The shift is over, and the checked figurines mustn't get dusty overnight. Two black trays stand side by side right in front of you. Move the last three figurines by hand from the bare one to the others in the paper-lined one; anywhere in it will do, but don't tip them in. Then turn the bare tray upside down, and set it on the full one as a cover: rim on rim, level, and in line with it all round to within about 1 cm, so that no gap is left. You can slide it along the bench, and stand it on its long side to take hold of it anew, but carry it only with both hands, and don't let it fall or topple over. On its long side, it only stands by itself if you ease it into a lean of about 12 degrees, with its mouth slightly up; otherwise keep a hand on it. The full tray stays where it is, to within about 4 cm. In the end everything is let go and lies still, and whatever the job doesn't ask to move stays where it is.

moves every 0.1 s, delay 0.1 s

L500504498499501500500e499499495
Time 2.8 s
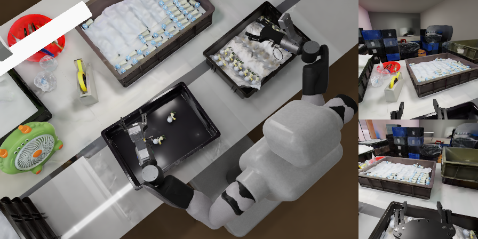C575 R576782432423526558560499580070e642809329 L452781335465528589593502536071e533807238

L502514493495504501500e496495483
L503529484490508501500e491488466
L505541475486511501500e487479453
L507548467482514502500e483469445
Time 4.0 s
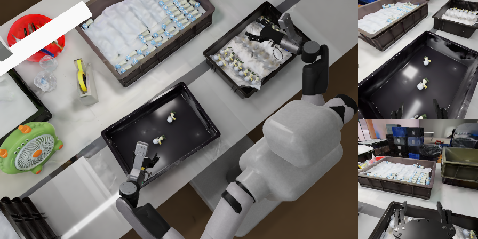C575 R576782432423526558560499580070e642809329 L466816302517574565596502471071e511768199

L502503493497503499500e494491499
L500501498
hold
hold
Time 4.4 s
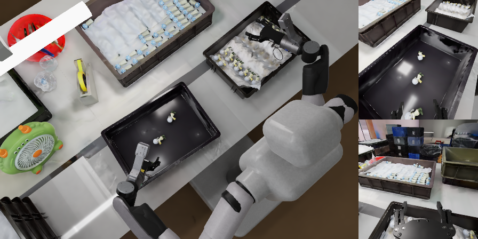C575 R576782432423526558560499580070e642809329 L467817299522577561594500467071e508764198

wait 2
L502507506500500500483
L504514512500500500483
L507521517500501500489
L507524520e483490508
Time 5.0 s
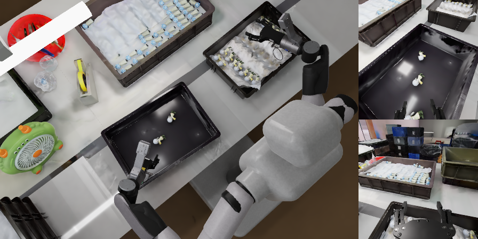C575 R576782432423526558560499580070e642809329 L468821302521577561594500467055e507763199

L508526521e481490510
L509528519
L509527521
L508526522
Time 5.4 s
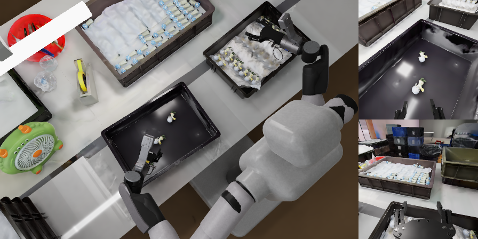C575 R576782432423526558560499580070e642809329 L471832310521577561594500467054e501762203

L507523521
L506521521
L505516517
L504511513
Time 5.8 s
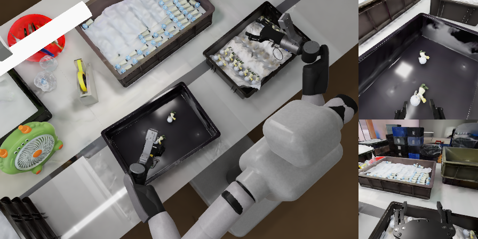C575 R576782432423526558560499580070e642809329 L474842318521577560594500466054e498767209

L502505507500499500460
L501502503500499500460
L501500502500500500460
L501500501500501500461
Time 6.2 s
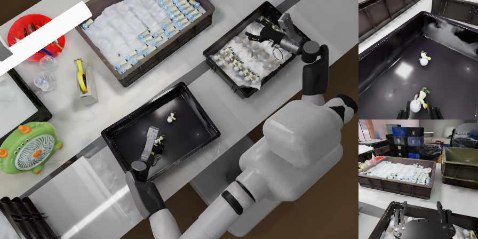C575 R576782432423526558560499580070e642809329 L474844320521577560595500467039e498770210

L501500501500500500461
L500500501500500500461
L502483501
L502467502
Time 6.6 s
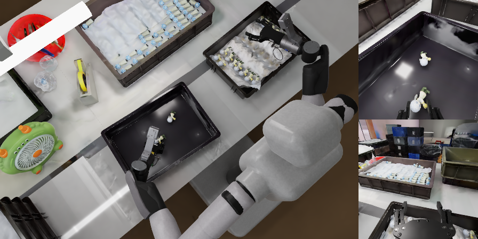C575 R576782432423526558560499580070e642809329 L475843320521577560594500467039e498769210

L501455503
L502452503
L503450503
L503450503
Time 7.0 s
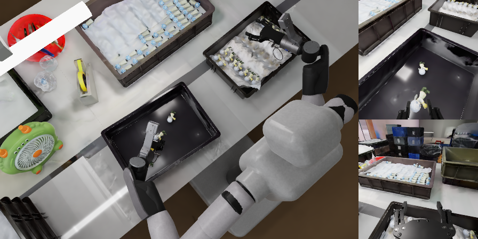C575 R576782432423526558560499580070e642809329 L475825321521577560595499467039e496763208

L502471502
L500490501
hold
hold
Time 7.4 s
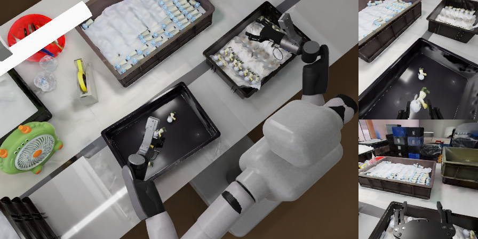C575 R576782432423526558560499580070e642809329 L476815322521577561594500467039e495759207

hold
R509500505499500499500 L508500508500501499490
R518500511 L516500517501501499490
R523500515499501498500 L521499524502502500490
R522500514499501498500 L524498528502503499490
R518499512499500498500 L522497526502503499490
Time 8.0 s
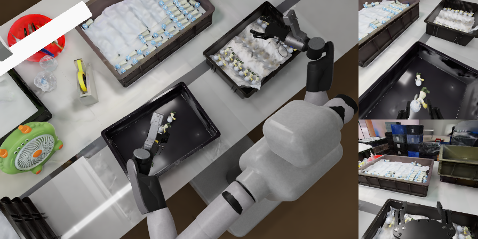C575 R583783436424529558560500580070e646808333 L484816330524576560594499465039e492762212

R519499512499500498500 L521496527503503500490
R520499512499500498500 L524497528503502500490
R519500512 L524498527502502499490
R519500512499501498500 L524497528502503499490
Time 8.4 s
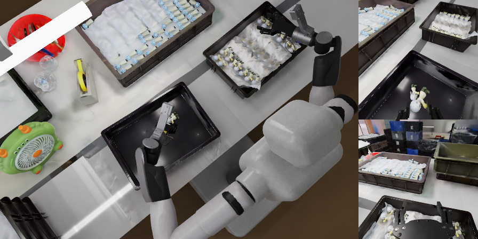C575 R589783440424532557560499580070e650806337 L491816338525575561593499463039e491769218

R520499512498500498500 L524497530503503499490
R519498512 L524497528503502499490
R519499513499501498500 L523498527502502499490
R520499512 L525498528502503499490
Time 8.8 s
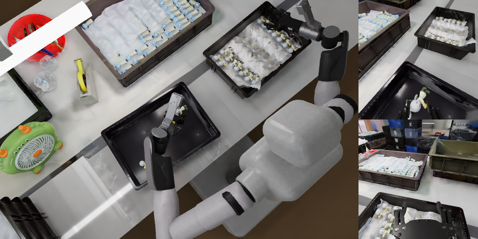C575 R597783445425535556560500580070e655804341 L500816349528573562592499460039e491778227

R519499511499500498500e519489509 L523498527502503499490
R519500512e521488509 L523498527502502499490
R522502513499501497500 L524498528502502499490
R521502512498501497500 L524498527502503499490
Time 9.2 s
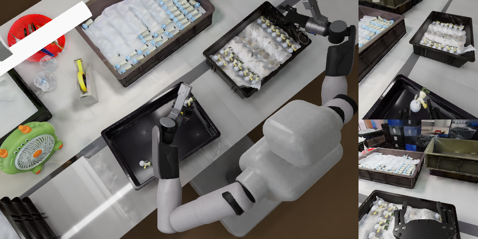C575 R604782449426537556560499580070e661800344 L509816359531571563590499457039e492784238

R519500511 L523498527502502499490
R520500512499500498500 L524498528502502499490
R519500512e519485507 L524499526502503499490
R517499511499500498500e520484506 L523499527502502500490
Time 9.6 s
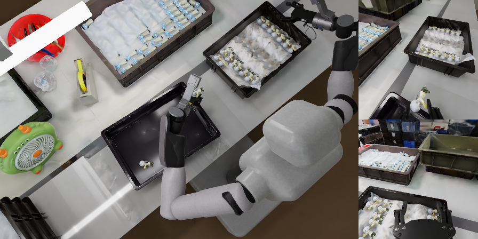C575 R611782454427539555560500580070e666796348 L519815370534569564589498454039e494789249

R519503510498501497500 L524499528502502500490
R516501509 L525498526502503499490e504503527
R509500505 L523499526502502499490
R503500501e509493500 L524499528502502499490
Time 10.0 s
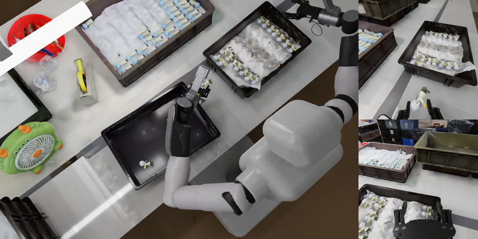C575 R618783457428542555560499580070e671792350 L528815380536568564588499452039e497792259

Re509493499 L524499526501503499490
R501502500 L524498527502503499490
L524498528502502500490
L524499526502502499490
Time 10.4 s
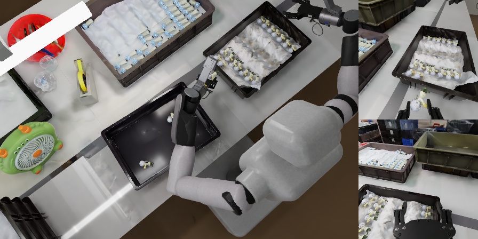C575 R618783458428542555561500580070e673790349 L537815390539566565586499450039e501793270

L524498526502502499490
L524499528502502500490
Re507494500 L524498526502503500490
Re507494500 L523499526501503499490
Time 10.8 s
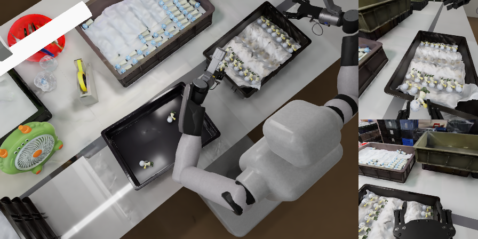C575 R618782458427541555560500580070e673790349 L548815402542564565585499447039e507793282

R502502500 L523499528501502499490
L523499526502502500490
L523502525502502500490
L524507526502502499490
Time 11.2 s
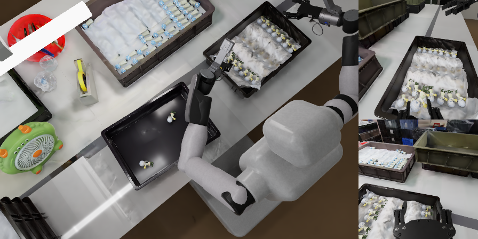C575 R618783457428542555560499580070e674789349 L555815411544562565583499445039e511791290

L522508525501502499490e510489522
L518516521501502500490e507490519
L514524519502503501490
L513526515
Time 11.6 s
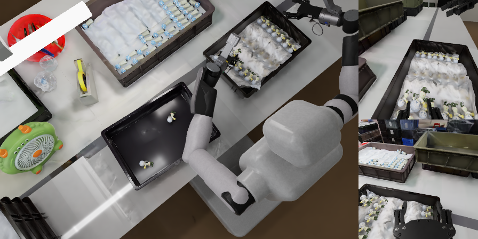C575 R618783457428542555560499580070e675789349 L564822421547559565581500442039e517789298

L509526511500501500490
L508526509
L504523504
Re504496500 L502516500e498496503
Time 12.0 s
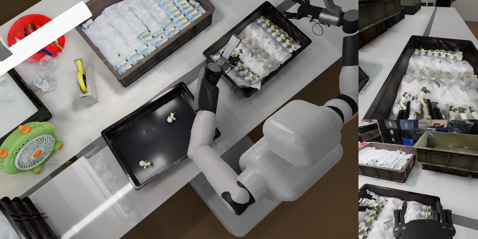C575 R618783457428542555560499580070e675789349 L567830425548559565581500441039e520788301

Re504496500 L501509500e494495502
L498506501
L498502501501501501515
L499500501501501500515
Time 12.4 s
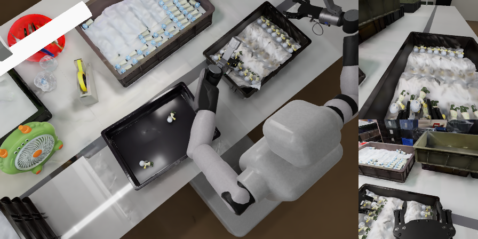C575 R618783458428542555561499580070e676788349 L568834425548559565581499441039e520787302

L499500500500500500513
hold
hold
hold
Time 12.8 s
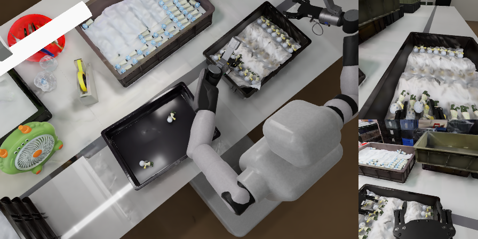C575 R618783457428542555560500580070e676788349 L567834425548559565580499441052e519787302

hold
L499486499
L498475498
L497474500
L497479499
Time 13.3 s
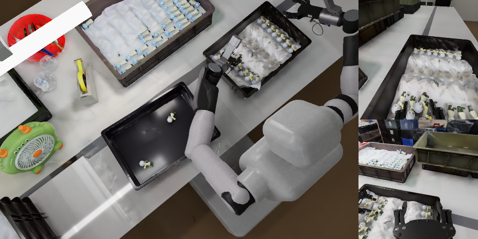C575 R618782458428542555560499580070e676788349 L567829424548559565580499441052e518786302

L498482498
L499483499e489492501
L498487500e489492502
L497491499
